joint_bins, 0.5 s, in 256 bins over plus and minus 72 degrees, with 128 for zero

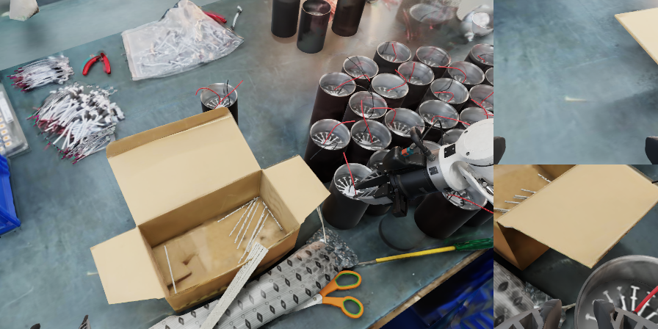R joints -124 -24 126 -113 29 37 60, 359 -316 187, 40 51 -76, 79 -61 0, 22. L joints 117 -81 -124 -133 7 50 -50, 349 311 135, 77 -19 -61, -24 -97 0, 82. Camera 113 46 828, 52 -22 -83, -38 -92 0

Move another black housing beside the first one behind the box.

134 132 115 130 133 126 118 71 128 128 128 128 128 128 128 255
